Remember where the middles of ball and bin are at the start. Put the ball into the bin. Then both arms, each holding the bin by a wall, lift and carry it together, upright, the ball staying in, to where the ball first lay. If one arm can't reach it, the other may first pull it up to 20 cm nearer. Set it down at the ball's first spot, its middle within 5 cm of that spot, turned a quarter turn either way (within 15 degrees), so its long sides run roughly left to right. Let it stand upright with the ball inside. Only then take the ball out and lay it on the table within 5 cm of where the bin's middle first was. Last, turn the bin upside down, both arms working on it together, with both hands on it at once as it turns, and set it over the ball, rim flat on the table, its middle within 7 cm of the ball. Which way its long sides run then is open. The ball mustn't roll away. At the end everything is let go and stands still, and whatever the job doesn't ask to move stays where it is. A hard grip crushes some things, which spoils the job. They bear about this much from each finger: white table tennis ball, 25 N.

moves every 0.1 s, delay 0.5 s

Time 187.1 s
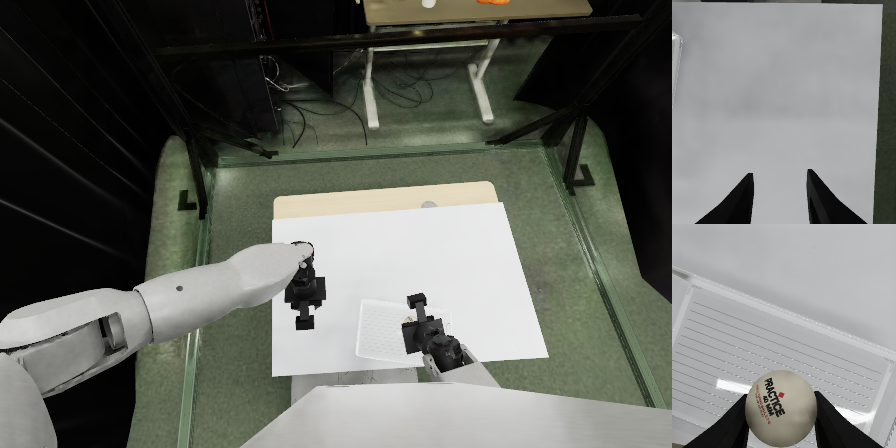C567 R547738276487591541597502526039e580639162 L477732285502594467400499492032e402623249 E500566

R476501528501488499500 L482498507500497501500
R485499521501493500500 L489499504
R485499520501493500500 L491498506500498499500
R479501520501490500500 L489498506500497499500
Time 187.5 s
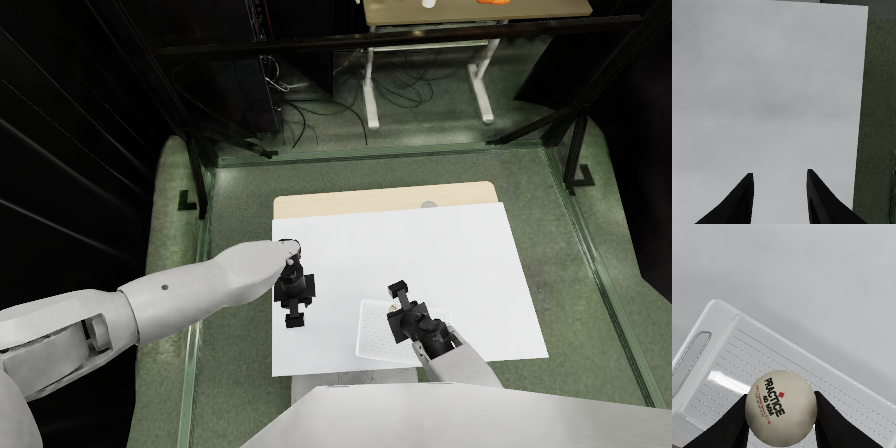C567 R536734284479589540591502542039e585642170 L471732285504594466401500488032e398621248 E500566

R475504523501488499500 L486498507500497500500
R484499521501493500500 L487499505
R485497524502493500500 L488499504500498500500
R479499524502490500500 L489498505
